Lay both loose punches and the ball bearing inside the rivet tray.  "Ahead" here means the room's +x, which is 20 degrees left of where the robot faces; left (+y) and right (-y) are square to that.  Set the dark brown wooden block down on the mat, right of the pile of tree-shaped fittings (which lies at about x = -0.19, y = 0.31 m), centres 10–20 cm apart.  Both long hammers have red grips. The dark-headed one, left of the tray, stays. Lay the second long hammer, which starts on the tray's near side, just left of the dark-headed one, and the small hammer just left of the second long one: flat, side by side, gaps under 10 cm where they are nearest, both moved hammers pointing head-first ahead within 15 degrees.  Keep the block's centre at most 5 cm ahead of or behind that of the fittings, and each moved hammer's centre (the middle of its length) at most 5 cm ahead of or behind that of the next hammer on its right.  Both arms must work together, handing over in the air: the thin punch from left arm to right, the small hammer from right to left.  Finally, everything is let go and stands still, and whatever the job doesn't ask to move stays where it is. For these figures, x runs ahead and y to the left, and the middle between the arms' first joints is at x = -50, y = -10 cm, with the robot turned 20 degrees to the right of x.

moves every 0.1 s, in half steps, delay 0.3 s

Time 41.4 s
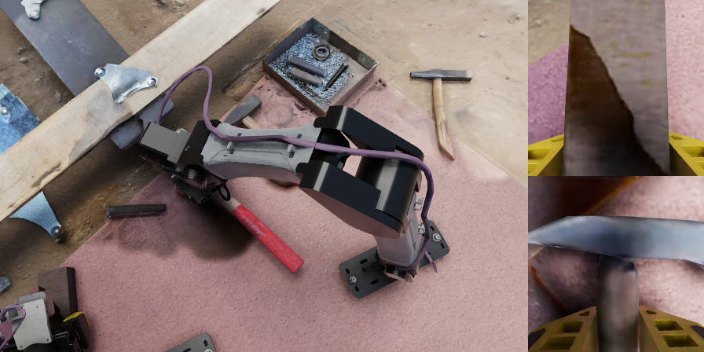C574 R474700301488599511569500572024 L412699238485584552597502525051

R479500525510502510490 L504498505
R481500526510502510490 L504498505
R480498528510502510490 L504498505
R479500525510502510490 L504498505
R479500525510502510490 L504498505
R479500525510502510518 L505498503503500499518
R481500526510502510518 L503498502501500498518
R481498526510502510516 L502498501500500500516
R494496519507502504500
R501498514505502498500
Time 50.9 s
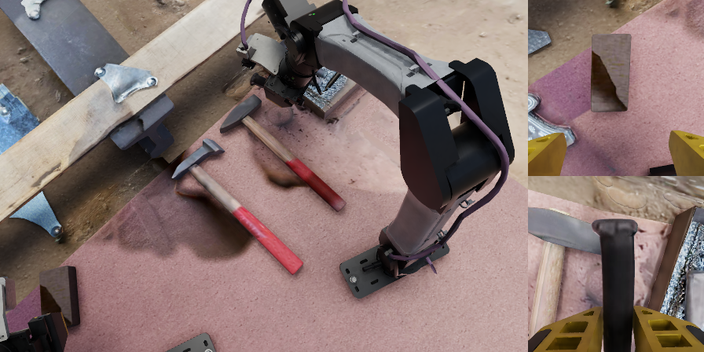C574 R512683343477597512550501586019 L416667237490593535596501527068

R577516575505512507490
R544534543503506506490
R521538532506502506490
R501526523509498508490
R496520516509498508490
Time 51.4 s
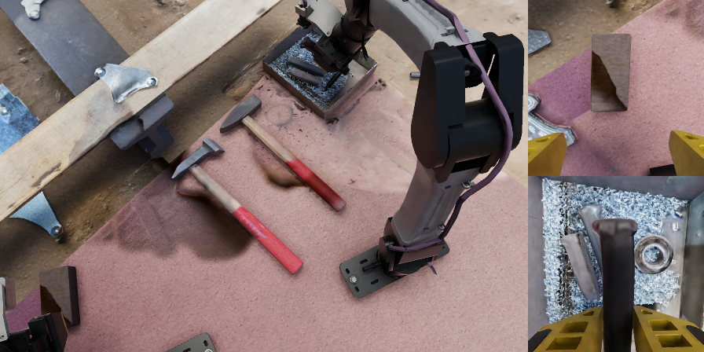C574 R536687361480597516565501576019 L416667237490593535596501527068

R494512510508498507490
R494506510508498507490
R494504510506498506490
R495504509506498506490
R496500507503498506490
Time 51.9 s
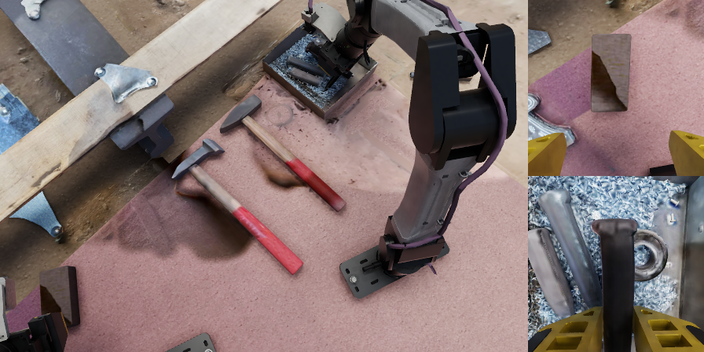C574 R536693363479596517565500576019 L416667237490593535596501527068

R497496505503500506490
R497492505503500506490
R495490504506498506490
R495490504505498507490
R495490504503498506490
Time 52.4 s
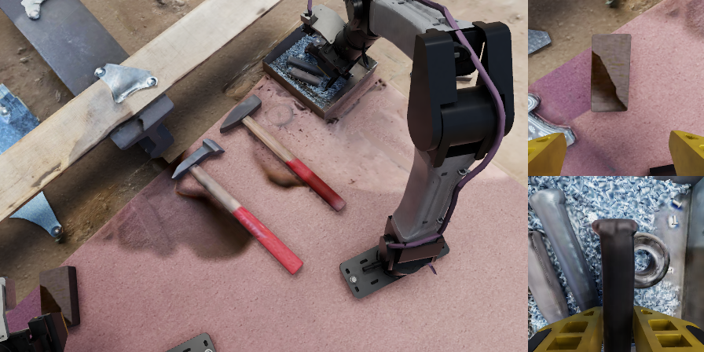C574 R536695364479596518565500576019 L416667237490593535596501527068

R495488504503500506490
R495488504504500505490
R495488504504500505490
R497488505504500505490
R497488505504500505490
R499488506504500505490
R499488506504500505490
R499488506504500505490
R497488505504500505490
R497488505504500505490
R497488505504500505490
R497490505504500505490
R497490505504500505490
R496490503
R496490503
R497490501
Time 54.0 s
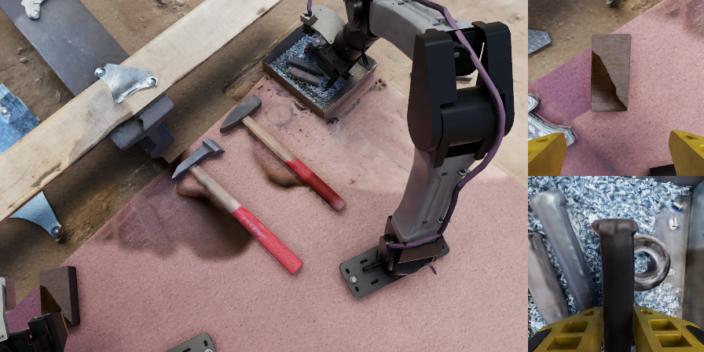C574 R536695364478596518565500576019 L416667238490593535596501527068

R497490501
R497490501
R497490501
R497490501503500504514
R497490501503500504511
R497490501503500504509
R500492500
R501492498
R502492497
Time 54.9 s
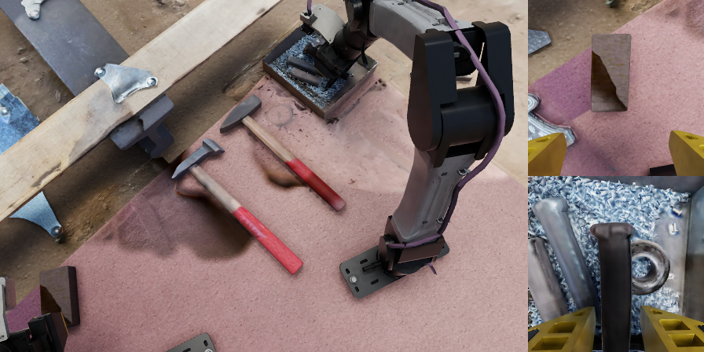C574 R535695364477595519564500577030 L416667238490593535596501527068

R504492497
R505492496
R505478496
R505462496
R512430495498504499500
R519400495497508498500
R552398490491522495521
R581414474483536493521
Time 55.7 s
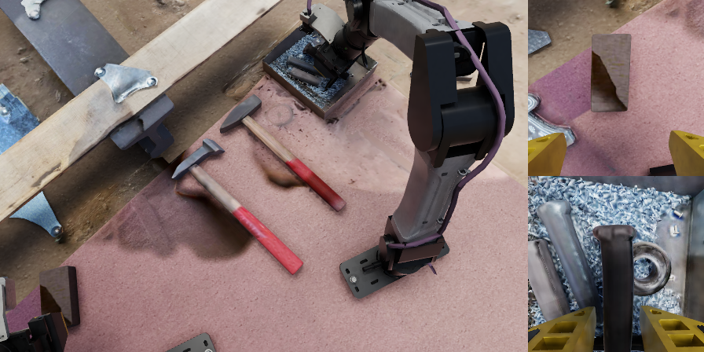C574 R535693364476596518564501577030 L416667238490593535596501527068

R618454454470552488512
R636482441460564485500
R642492440458568481500
R641492442456570480500
R640496443456570480500
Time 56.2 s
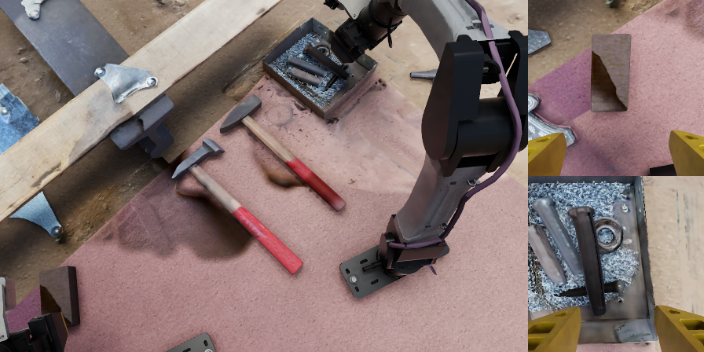C574 R546680364480597517576504565050 L416667238490593535596501527068

R639506441453572481500
R635516436451568481500
R628518436453566482500
R602536445459552486500
R579552453466542488500
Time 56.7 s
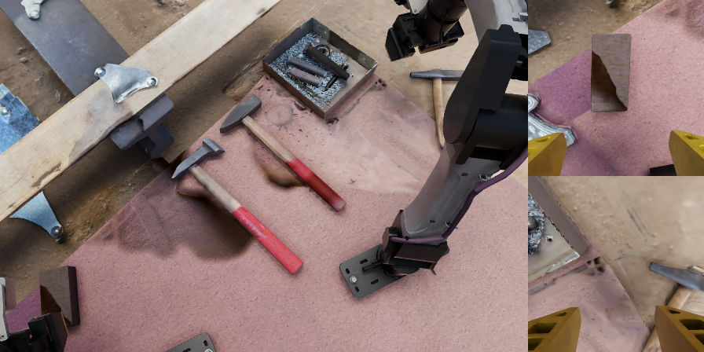C574 R574678358493600503597506525050 L416667238490593535596501527068

R546560464473526491500
R525558475481514494500
R514544483487508495500
R510534483490504494500
R510524483490504494500
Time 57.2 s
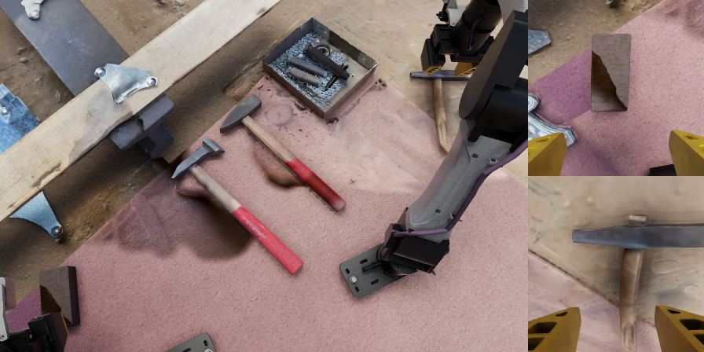C574 R591687353496599488600503496050 L416667238490593535596501527068

R508518482489504496500
R506514481489504496500
R507514479488504498500
R506512478488502498500
R506512478488502498500
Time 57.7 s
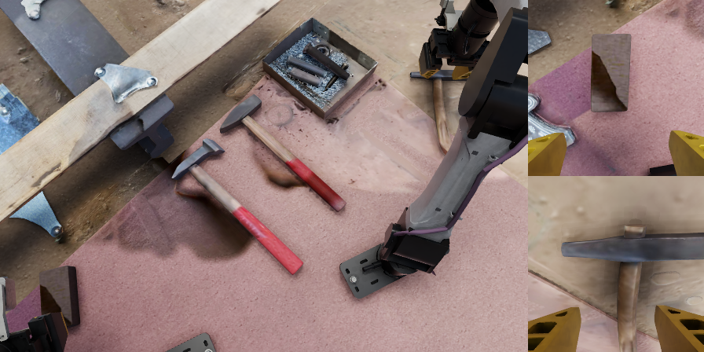C574 R591690354497599488600502494050 L416667238490593535596501527068

R506512478488502498500
R506512478488502498500
R507512476488502498500
R507512476488502498500
R506510478488502498500
R505508480489502499500
R505508480489502499500
R505508480489502499500
R505508480489502499500
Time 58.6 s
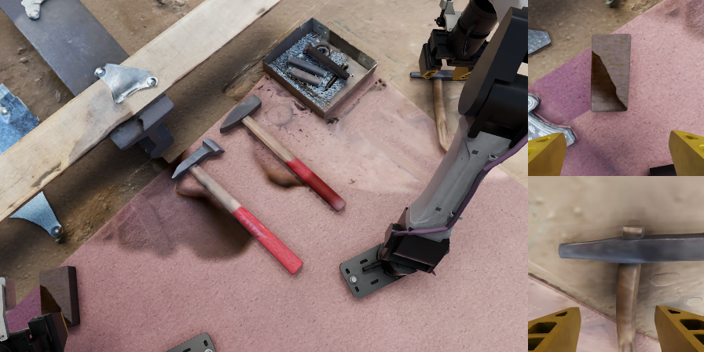C574 R591691354498599487600501494050 L416667238490593535596501527068

R505508480489502499500
R504506481489502499500
R503504483492502498500
R501500489
R499498493
R499498497
R499498497
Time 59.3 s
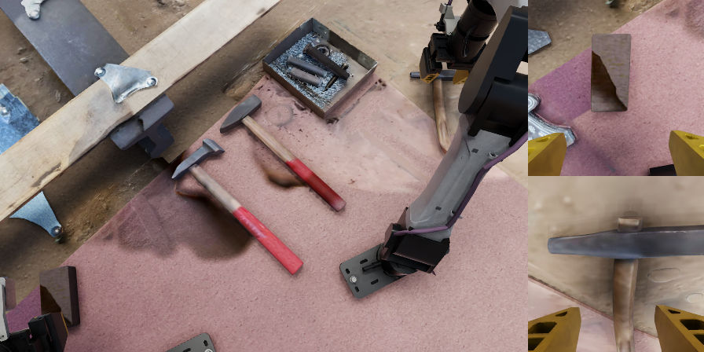C574 R592692352499599484600500494050 L416667238490593535596501527068

R497498496
R497498496
R497498496
R504512497500504500500
R508526498500506500500
R510542499502506501500
R511552504503506499500
R507544508504504500493
R505532512505502498493
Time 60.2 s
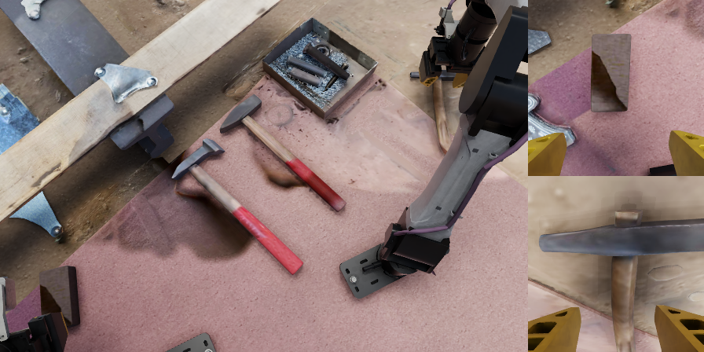C574 R592694351498598482600500492050 L416667238490593535596501527068

R504520514507502499489
R502516513507502499493
R501516510504500500490
R501518507504500500493
R501512507504500500466
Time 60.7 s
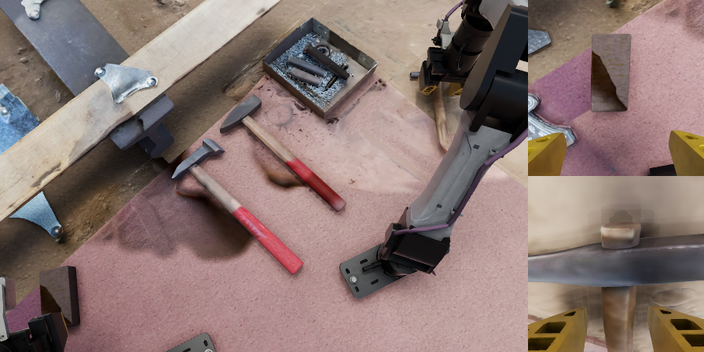C574 R593701350498598482599500490038 L416667238490593535596501527068

R501508507504500500469
R501506507503500499481
R501506507503500499481
R501506507503500499481
R501506507
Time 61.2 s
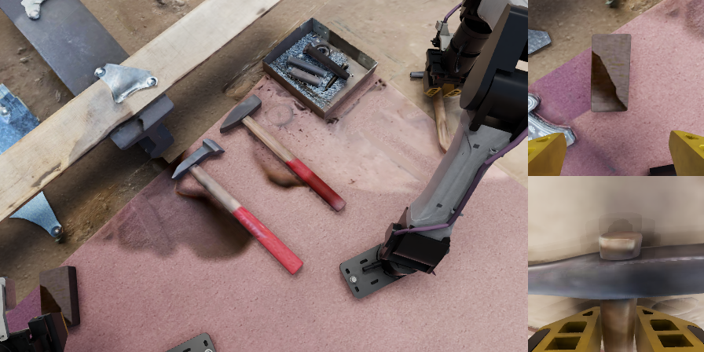C574 R594703350498598482599500490020 L416667238490593535596501527068

R501506507
R501506507
R501506507
R501506507
R502506505
R500506504
R500506504
R500506504
R500506504
R500490504 L510500506503500499491
R500474504 L521498512503500499491
R498436503 L542496524506502501495
R497396505 L560494532509500500500
R471368495 L587496542514500499500
R444352485507498499490 L602494548516498495500
R399368459507494499490 L612494554519496495500
R364390444506492501490 L614494555517492494500
